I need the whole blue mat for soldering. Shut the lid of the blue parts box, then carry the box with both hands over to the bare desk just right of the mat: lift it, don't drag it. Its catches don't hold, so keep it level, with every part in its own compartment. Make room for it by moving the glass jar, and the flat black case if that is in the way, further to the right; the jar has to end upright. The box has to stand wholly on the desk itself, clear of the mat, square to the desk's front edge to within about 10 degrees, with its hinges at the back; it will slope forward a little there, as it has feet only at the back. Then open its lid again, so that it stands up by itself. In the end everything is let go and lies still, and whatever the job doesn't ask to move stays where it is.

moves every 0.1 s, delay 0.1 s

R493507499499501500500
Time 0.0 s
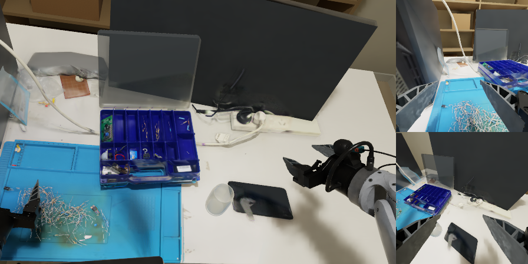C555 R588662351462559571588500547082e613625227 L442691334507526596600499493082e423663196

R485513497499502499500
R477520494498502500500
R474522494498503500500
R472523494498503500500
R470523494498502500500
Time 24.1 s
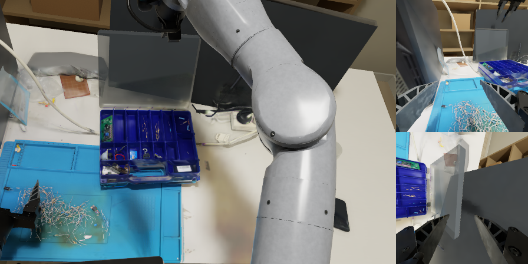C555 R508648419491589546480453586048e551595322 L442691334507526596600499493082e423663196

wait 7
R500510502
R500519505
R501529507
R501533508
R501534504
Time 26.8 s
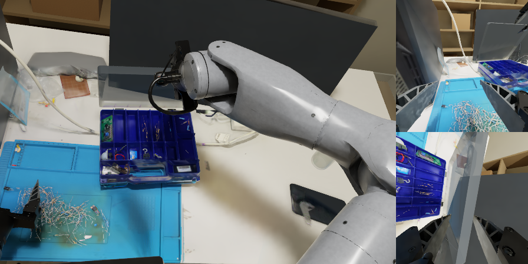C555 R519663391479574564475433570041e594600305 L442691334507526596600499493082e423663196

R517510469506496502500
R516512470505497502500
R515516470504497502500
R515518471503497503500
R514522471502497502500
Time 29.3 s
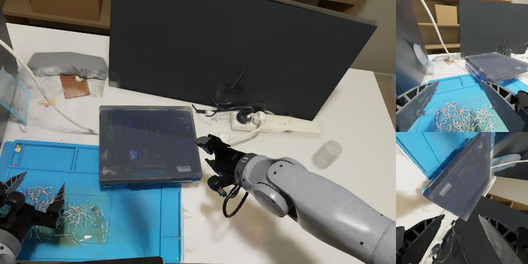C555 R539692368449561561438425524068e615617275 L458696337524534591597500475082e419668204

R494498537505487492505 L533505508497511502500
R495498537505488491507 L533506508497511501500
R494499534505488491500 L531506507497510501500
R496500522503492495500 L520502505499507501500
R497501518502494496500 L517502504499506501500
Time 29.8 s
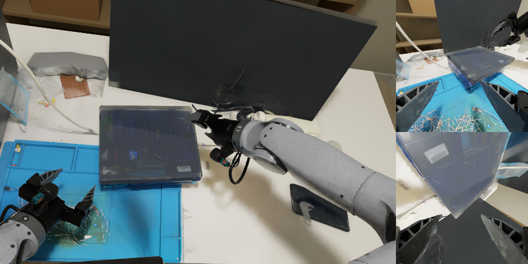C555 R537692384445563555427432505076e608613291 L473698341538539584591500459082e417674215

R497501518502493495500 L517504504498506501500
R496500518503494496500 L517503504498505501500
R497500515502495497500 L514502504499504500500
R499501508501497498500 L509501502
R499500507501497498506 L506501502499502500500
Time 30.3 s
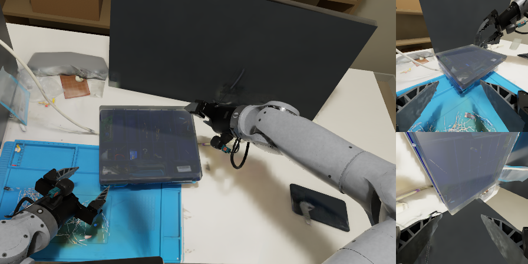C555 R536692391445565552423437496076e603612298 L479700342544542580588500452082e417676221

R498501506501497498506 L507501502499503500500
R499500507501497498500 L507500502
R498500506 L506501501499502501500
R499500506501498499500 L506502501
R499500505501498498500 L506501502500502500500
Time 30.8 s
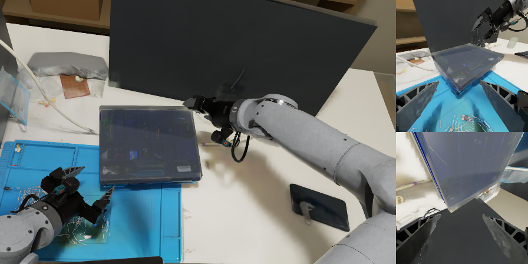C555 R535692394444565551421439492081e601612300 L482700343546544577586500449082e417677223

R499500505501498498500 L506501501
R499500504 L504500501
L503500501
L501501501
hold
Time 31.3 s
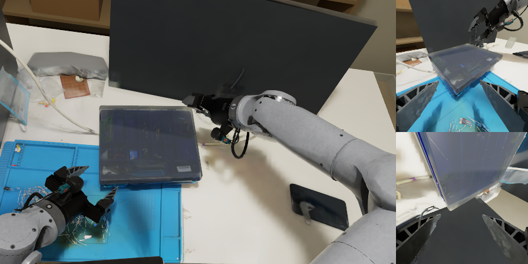C555 R535692396444566551420440490081e600611302 L484701343547544577585499448082e416677225

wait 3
Le487495507
Le474489514
Le469485518
Le470483520
L498501499e469480522
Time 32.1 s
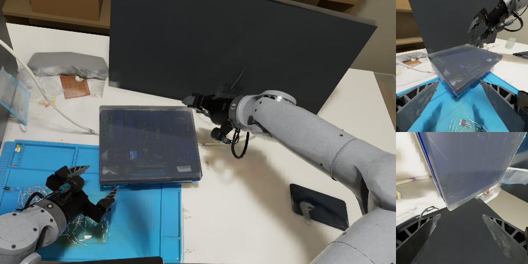C555 R535692396444566550420440490081e600611302 L485700343548543577585499448082e409674230

L497502499e467477525
L497503499e468475527
L496503499e469473529
L494503499e471471530
L493504500e473469530
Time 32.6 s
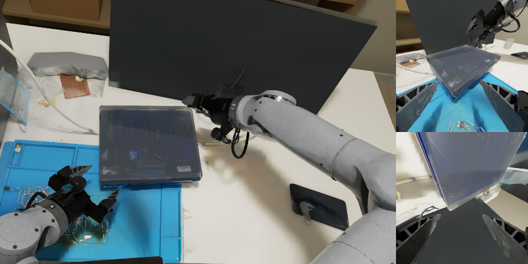C555 R535692396444566550420440490081e600611302 L486700343549542576584499447082e398666240

L493504500e475468531
L491505500e478468531
L490505501
L491505501
L493504500
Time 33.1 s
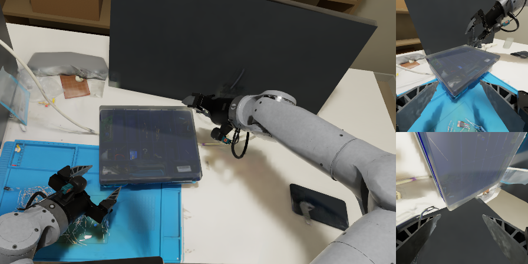C555 R535692396444566550420440490081e600611302 L485700343548543576585500447082e391658249

L495503500
L496502500
L498501500
hold
hold
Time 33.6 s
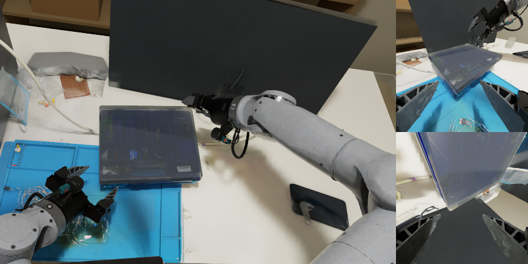C555 R535692396444566550420440490081e600611302 L484701343547543577585500448082e390656250

hold
hold
R500508500 L500509502
R500515500 L500518505
R501524500 L501527507
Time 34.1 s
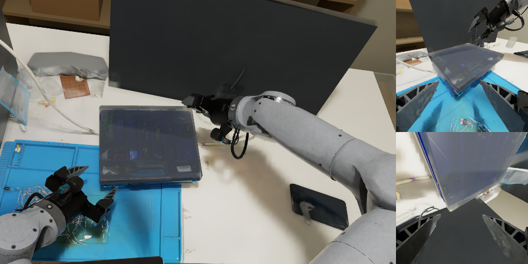C555 R535694396444566550421440490081e599612303 L484703344547543577585500448082e391656251

R501529500 L501531508
R495529498 L506528511499501500493
R489526497 L511523515499501501493
R485516498 L513511517500500500495
R485508499 L512504514
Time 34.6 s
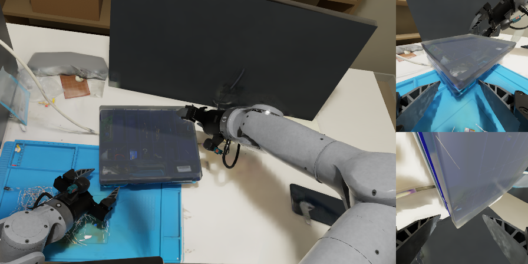C555 R532707395444566550420440490081e596617307 L486715351547544577585500448076e396663255

R489501500 L509501509
R493500498 L507500505
R495500497 L506498503
R494500496 L506497502
R493499495 L507497502
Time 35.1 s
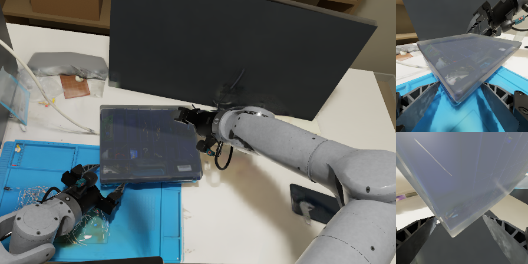C555 R529707395445566551420441490082e594617308 L488716354546545577585500448075e399665257

R492499495 L508496503
R491499494 L508495502
R489499493 L508495502
R488499493499498502500 L509494502
R487500492499498502500 L509494502
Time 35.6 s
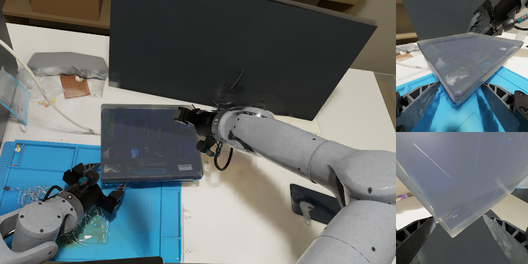C555 R530707395447566553419442491083e595617307 L489716355546545577586501449076e400666258

R487498492498497502500 L509491501
R487496491498497502500 L509489500
R487491492498497503500 L509484500
R487487492499498503500 L508478501501502498500
R487484494499498502500 L508474503502502498500
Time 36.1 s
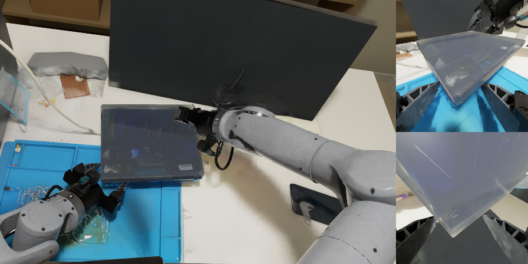C555 R530705395447567552419442491083e595616307 L489715354545547575586500448076e400665258

R486483495499497502500 L508472503503501497500
R486486495499497503500 L508476502503501497500
R487490494500498503500 L508480502502501498500
R487494493499498503500 L508485502502501498500
R487495494499497502500 L508487503503501497500
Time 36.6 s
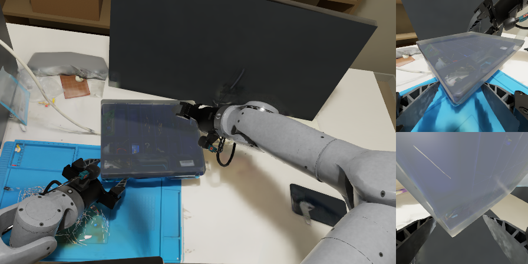C555 R530701395447567552419442492083e597614306 L489710354545547576586501449076e399664259

R487496494499497502500 L508488502502502497500
R486496494499497502500 L508489501502502498500
R486497494499497502500 L508489502502501498500
R486497494499497503500 L508489502502501498500
R487497494499497503500 L509489501502501497500
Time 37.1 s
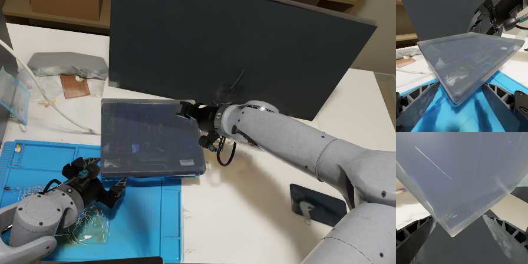C555 R530701395447567552419442491083e597614306 L489710355545547576586501449076e399664259

R487497494499497502500 L509489501502502497500
R487497494499498502500 L509489501502502497500
R487497494499498502500 L509490501502502497500
R486496494499497503500 L508490502502501498500
R486496494500497503500 L508490502502501498500
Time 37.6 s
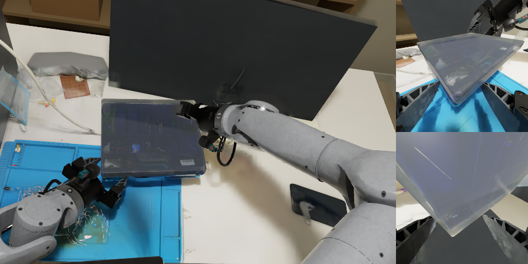C555 R530701395447567552419442492083e597614306 L489710355545546576586501448076e399664259

R486496494500497503500 L508490501502501498500
R487497494499498502500 L509489501502502497500
R487497494499498502500 L509489501502502497500
R487497494499497502500 L508490501502501498500
R486496494499497503500 L508490501502501498500
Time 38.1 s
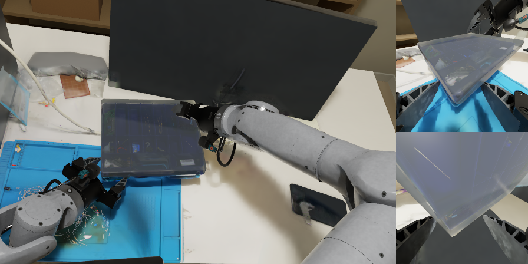C555 R530701395447567552419442492083e597614305 L489709355545546576586501449076e399664259

R486496494499497503500 L509490501502501498500
R487496495500497503500 L509490501502502497500
R487496495499497502500 L509490501501502497500
R487497494499498502500 L509490500501502497500
R487497494499498502500 L508489501502501498500
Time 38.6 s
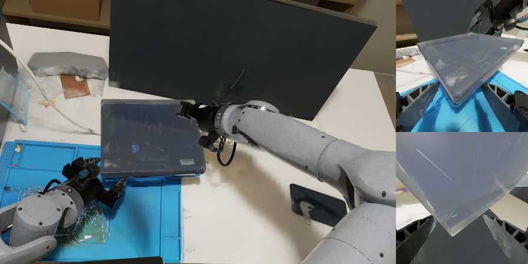C555 R530701395447567552419442492083e597614305 L489710355546547576586500448076e399664259

R486496495500497503500 L508489501502501498500
R487496495499497503500 L508489501502501498500
R487497495499498502500 L509490501502502497500
R487497495499498502500 L509490501502502497500
R486496494500497502500 L508490501502501498500
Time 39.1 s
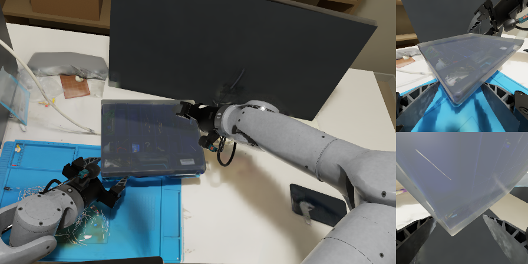C555 R530701395447567552419442492083e597614305 L489709355546546576586500448076e399664259

R486496494500497503500 L507490501
R487496495500497503500 L508490501502501498500
R492494492499498503500 L514488500502502498500
R496492489 L519486498502502498500
R505490486500499502500 L527483495503503497500
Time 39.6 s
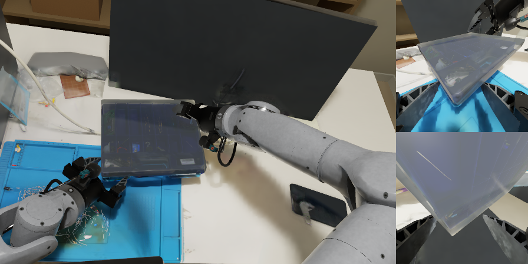C555 R531700394446566552419442491083e599614303 L490709354545547576586501449076e400665259

R510489484501499502500 L532481493504503497500
R516489481501499503500 L536482491504504498500
R518490481501499503500 L539483491504504498500
R520493480501500504500 L540486490504504497500
R519494480501500504500 L540488489504504497500
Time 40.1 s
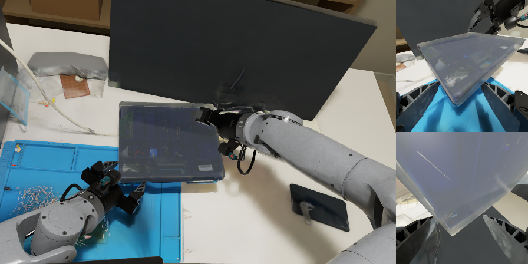C555 R545696389448564557419442491083e607613293 L503706351547544577584504446076e406669262

R519496480501500504500 L540491489503504497500
R518496480501499504500 L539492489503504498500
R518497480501499503500 L539492488503504498500
R518497480501499503500 L539492488503504498500
R518496480501500504500 L539492488503504497500
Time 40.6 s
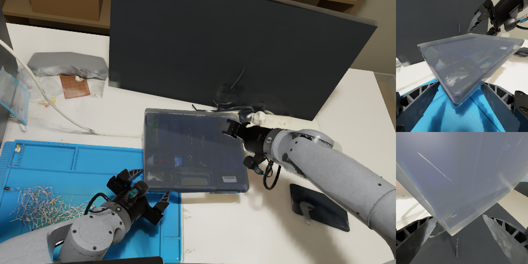C555 R561696382450562561419442492083e613616280 L518706346549541577582508443076e415675265

R518497480501500504500 L539492487502504497500
R518497481501499504500 L539492487502503498500
R518497481501499504500 L539491487503503498500
R519498481501500504500 L540492487503504497500
R519499481501500504500 L540493488503504497500
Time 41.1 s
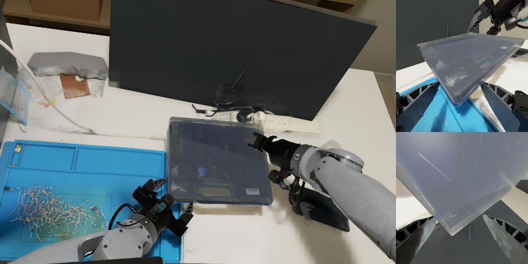C555 R577695375451559565420441492083e617619267 L532707342551540576580510441076e425679267

R517502482501500504500 L539496488503504497500
R516506483501499504500 L538499488503504498500
R512512484500499504500 L534503488502503498500
R509516486500499503500 L531504489502503497500
R501517489500498503500 L523506492502503497500
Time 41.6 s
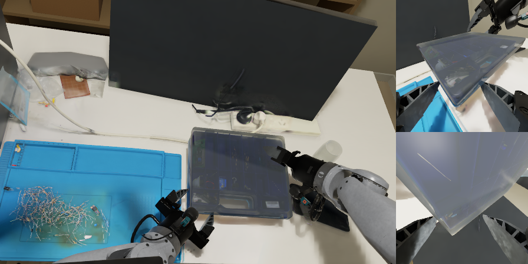C555 R591699370452555568421440493083e618621261 L545712338553538576578513439076e434682268

R495517491499498502500 L518506494501503497500
R490514494498497502500 L513503496501502497500
R487511496499497503500 L511500497501502497500
R488507497499497502500 L509496498501502497500
R491504497499497502500 L508494497501502497500
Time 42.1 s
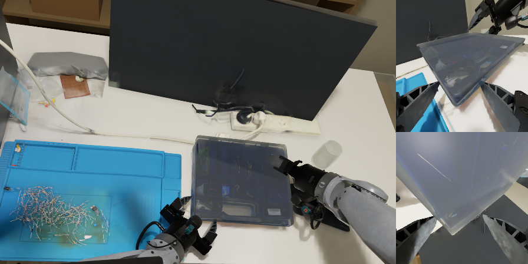C555 R593705369452555568421440493083e618620264 L547718337554537576577513438076e437682268

R493501499499497502500 L506493498501502497500
R495502499499497502500 L504496498
R496501500 L502497498
R499501501 L501497499
R500500501 L500497499
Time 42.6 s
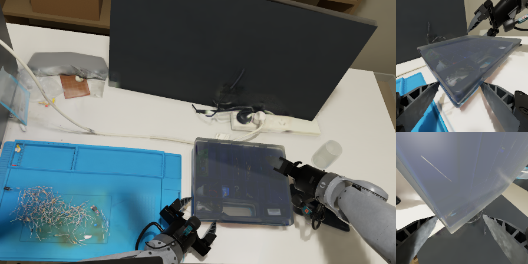C555 R593706369449555566422438491083e617620267 L547718337556536575577512437076e436682267

R502500502 L499497498
R504500502 L497497497
R505500502 L497498496
R504501501 L498499497
R502501501 L499500498
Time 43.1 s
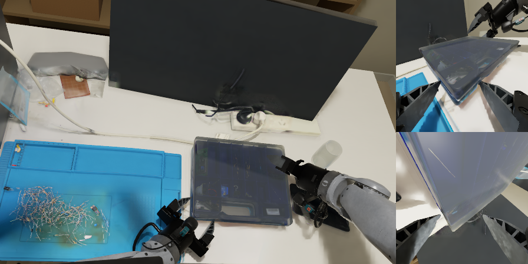C555 R594705370449555566422438491083e617619268 L546718336556535575577512437075e435682267

hold
hold
L501500498
L501500498
hold
hold
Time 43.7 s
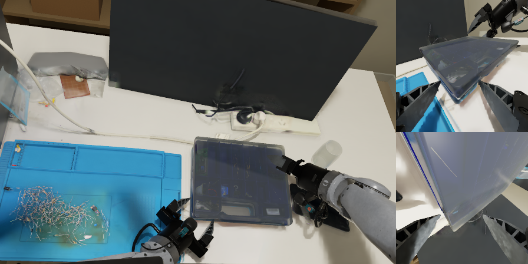C555 R594706370449555566422438491083e617620267 L545718336556535575577512437075e433682266

hold
R508497495 L492496495500499500505
R515494491500501501500 L484492491500499500505
R519492482499505503500 L475488492500499501506
R517493475499508506500 L470484496500498501500
R513496470499511508500 L468481501500497500500
R510498467498511509500 L468481503500496500500
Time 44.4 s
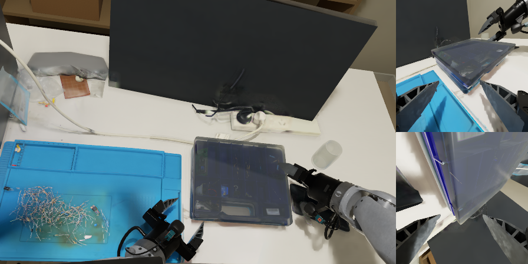C555 R601704360451553569426433499083e618621255 L534711332554535576578512439082e424680263

R508498466498511509500 L468481504500496500500
R509500466498512509500 L468481504500497500500
R508500465497512509495 L468481505500497500500
R508500464497511509495 L468480505500496500500
R508500465498511509500 L472482504500496500500
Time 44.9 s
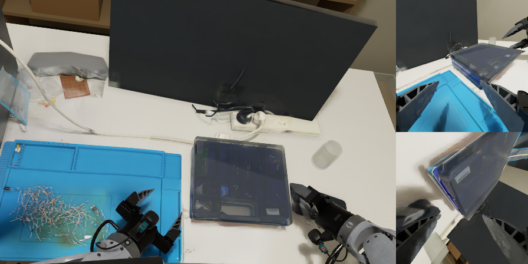C555 R605703344457549576439422516079e615623236 L519701333550535579582512443082e412675260

R508501465497512509500 L476486503
R504501466497512510500 L487493502
R501501467497513511500 L495498502
R493504473496514511491
R485506479496514511491
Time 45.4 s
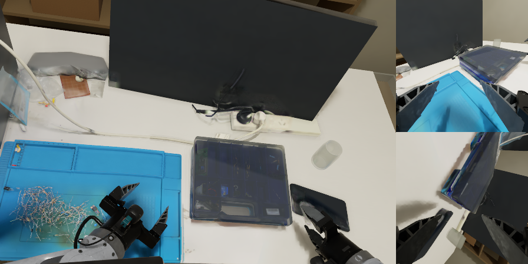C555 R606704329466546582460414532075e610623221 L513698334548535580583512445082e407672258

R479505489497512510489
R480504495498509508493
R483502498499507507500
R487502499499506505500
R492501500499503503500
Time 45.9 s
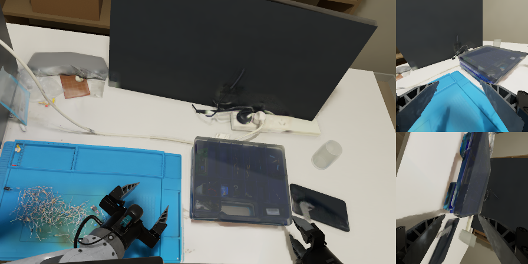C555 R598706325474546585477412541064e606623215 L513698334548535580583512445082e407672258

R493500501500502502500
R493501501500503502500
R492501500499503503500
R493500500499502503500
R494500500500502502500
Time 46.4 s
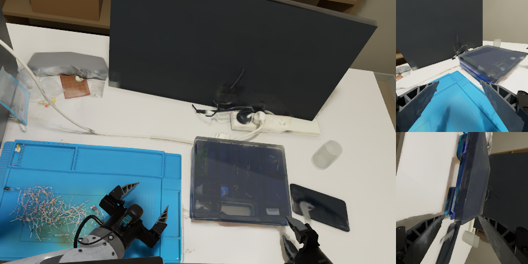C555 R595707325476546585483411543064e605624214 L513698334548535580583512445082e407672258

R494501500500503502500
R494500501500502502500
R497499501
hold
hold
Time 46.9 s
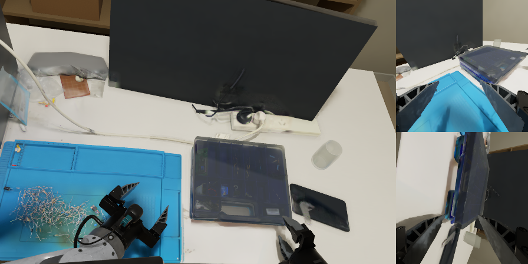C555 R593707325477546586486411543064e605625214 L513698334548535580583512445082e407672258

hold
R499500506
R498500511
R498499515500501500500
R498499517
R497498513
R498499508
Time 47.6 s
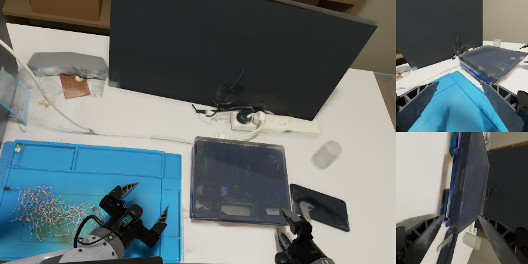C555 R592707331478546586487411544064e606626215 L513698334548535580583512445082e407672258

R500491504499500499495
R500482502499500499495
R499471502499501499495
R499467502
R499465505498501500500
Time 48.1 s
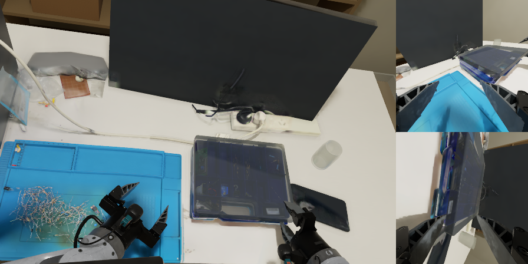C555 R592697333479548585487412546058e606623214 L513698334548535580583512445082e407672258

R500466507498501499500
R500465510498501499500
R500466512498501499500
R499467515498501499495
R499469517498502499495
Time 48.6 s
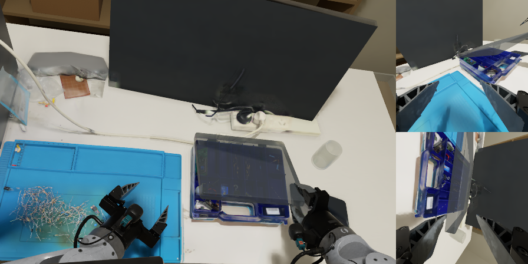C555 R593681338482553583488415551056e605619213 L513698334548535580583512445082e407672258

R499470521499501499495
R498470523499501499500
R499472526498501498500
R498473528
R498474530499500499500
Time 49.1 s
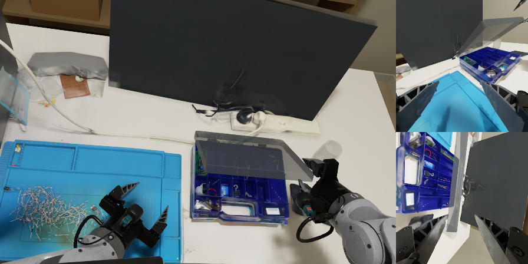C555 R593668348486557581489418555052e610619221 L513698334548535580583512445082e407672258

R499477530498501499500
R498478532499501499500
R498480533499501499500
R497483534498501499495
R497484534498500500495
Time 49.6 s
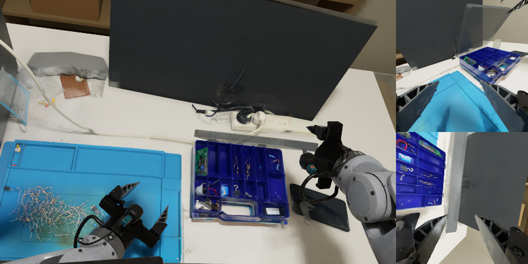C555 R593659363490561579490420560050e616619237 L513698334548535580583512445082e407672258

R497486535498500500495
R499488536498501499500
R497491537498501499500
R497494537498501500500
R497497534
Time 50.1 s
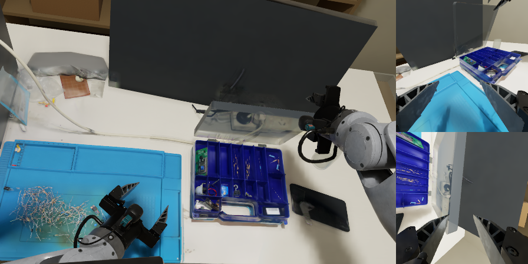C555 R593655380492564576491423564045e618618256 L513698334548535580583512445082e407672258

R497498531498501500500
R498501527
R497501526498501500500
R498504524498501500495
R497505524498501499495
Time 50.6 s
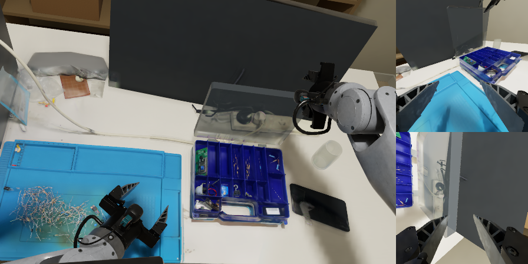C555 R593656394493567574493425566043e616616270 L513698334548535580583512445082e407672258

R498506522
R498507520498500500500
R499505503
R499502488
R504499477
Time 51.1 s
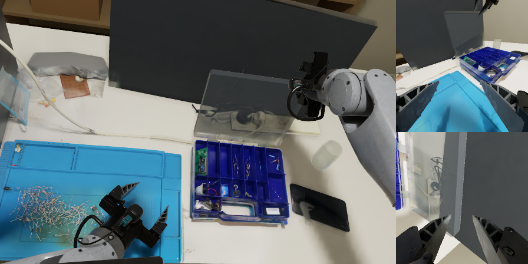C555 R592658398494568573493427568041e615616275 L513698334548535580583512445082e407672258

R508495473
R509492471
R509491473
R507494483
R505495486
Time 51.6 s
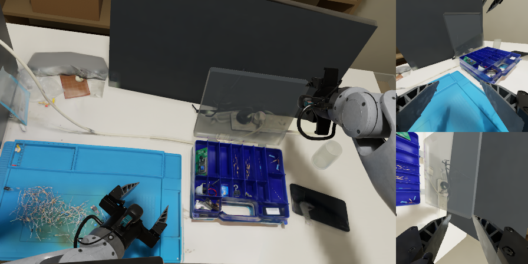C555 R596656386494569573493427568041e618617265 L513698334548535580583512445082e407672258

R503495486
R504495486
R504495489
R503496493
R502497494
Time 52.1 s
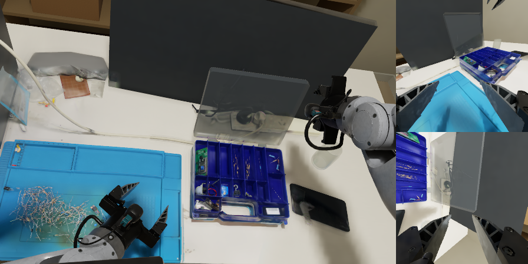C555 R598654380494569573494427568041e618617258 L513698334548535580583512445082e407672258

R502498494
R502497494
R502497495
R501497495
R501497495
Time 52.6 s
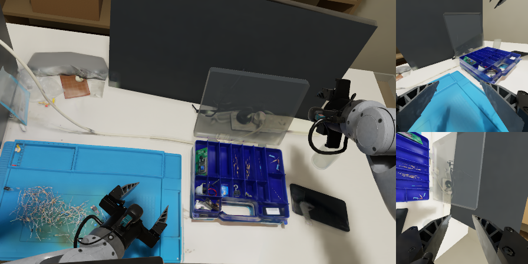C555 R598653377494569573494427568041e618618256 L513698334548535580583512445082e407672258

R501498497
R500498499
hold
hold
hold
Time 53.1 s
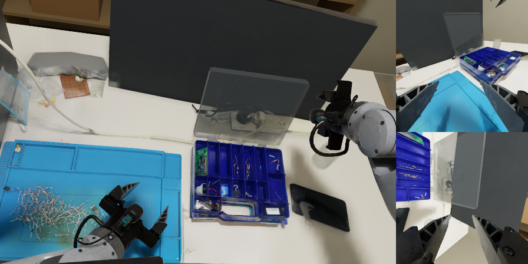C555 R599653377494568573494427568041e618618255 L513698334548535580583512445082e407672258

hold
hold
hold
hold
hold
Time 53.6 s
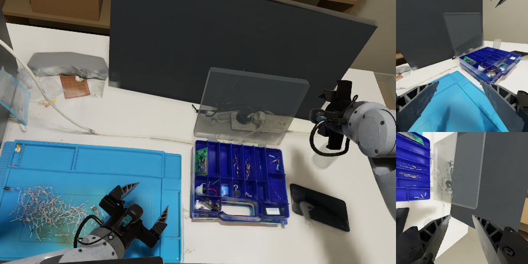C555 R598653377494568573493427568041e618618255 L513698334548535580583512445082e407672258

hold
hold
hold
hold
hold
